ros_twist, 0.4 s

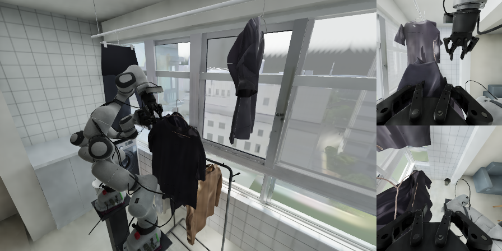R 199 -123 1806, 3 -57 -82, -99 -15 7, 50. L 288 6 1733, 6 -99 13, -100 -7 -3, 50. Camera -332 -856 2101, 69 63 -35, 68 -73 1

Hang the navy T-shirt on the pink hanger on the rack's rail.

right_twist: {linear: {x: 0.000, y: 0.000, z: 0.000}, angular: {x: 0.00, y: 0.00, z: 0.00}}
right_gripper: {position: 0.050}
left_twist: {linear: {x: -0.002, y: -0.054, z: -0.054}, angular: {x: 0.01, y: 0.00, z: -0.01}}
left_gripper: {position: 0.010}
